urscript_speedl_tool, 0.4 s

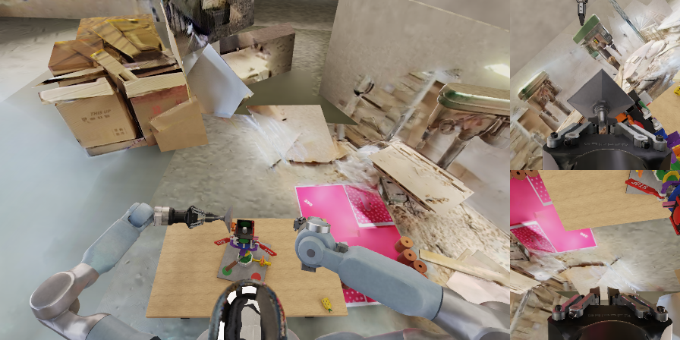R 198 777 482, 14 70 70, -98 2 18, 12. L -135 912 565, 97 20 11, -7 70 -71, 11. Camera 1676, 2 74 68, 100 -2 0

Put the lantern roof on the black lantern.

speedl(in_tool([0.000, 0.000, 0.000, 0.00, 0.00, 0.00]), a=5) # right
rq_move(225) # right
speedl(in_tool([-0.010, 0.007, 0.004, 0.02, 0.02, 0.00]), a=5) # left
rq_move(255) # left
